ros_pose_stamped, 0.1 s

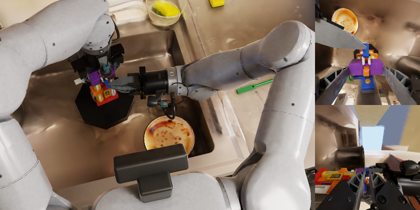R 392 50 323, 13 99 4, 0 -4 100, 7. L 448 76 310, 5 4 -100, -26 97 2, 73. Camera -71 19 1115, 43 -9 -90, -21 -98 0
right_pose: {position: {x: 0.3922, y: 0.0499, z: 0.3233}, orientation: {x: 0.045, y: 0.691, z: 0.720, w: 0.045}}
right_gripper: {position: 0.0073}
left_pose: {position: {x: 0.4476, y: 0.0761, z: 0.3100}, orientation: {x: -0.131, y: 0.991, z: 0.016, w: 0.027}}
left_gripper: {position: 0.0729}

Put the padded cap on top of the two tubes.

right_pose: {position: {x: 0.3954, y: 0.0506, z: 0.3244}, orientation: {x: 0.045, y: 0.691, z: 0.720, w: 0.045}}
right_gripper: {position: 0.0000}
left_pose: {position: {x: 0.4476, y: 0.0762, z: 0.3101}, orientation: {x: -0.131, y: 0.991, z: 0.016, w: 0.026}}
left_gripper: {position: 0.0322}
